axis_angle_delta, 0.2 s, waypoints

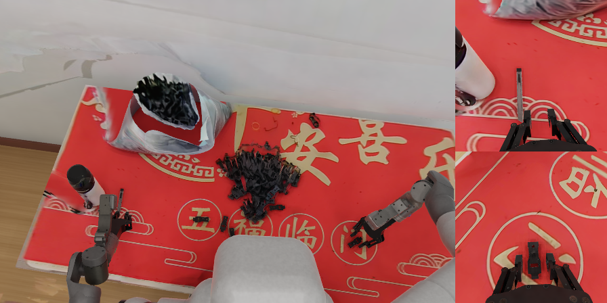R 309 -335 25, -38 55 -74, 83 56 -1, 33. L 326 405 77, 74 3 -67, 4 -100 -1, 24. Camera -38 57 1239, 46 3 -89, 6 -100 0

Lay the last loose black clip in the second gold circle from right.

right position: 0.1 2.2 2.3; rotation: -0.19 -0.38 0.90 4.5; gripper: 3.4
left position: 0.0 0.0 0.0; rotation: -0.78 0.60 -0.19 0.1; gripper: 2.4
